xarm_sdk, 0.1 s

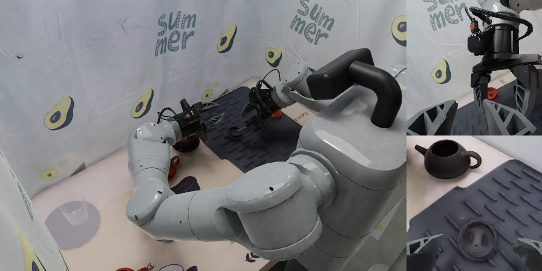R 440 -197 72, 52 43 -73, 64 -77 1, 75. L 466 -106 160, -8 -99 -7, -87 10 -47, 26. Camera -182 495 928, 55 -45 -70, -65 -76 -1
right.set_servo_cartesian([440.0, -196.5, 71.8, 179.5, -42.8, 40.3])
right.set_gripper_position(810)
left.set_servo_cartesian([465.9, -105.8, 159.8, -98.4, -61.3, -177.2])
left.set_gripper_position(282)

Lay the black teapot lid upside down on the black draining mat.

finish()
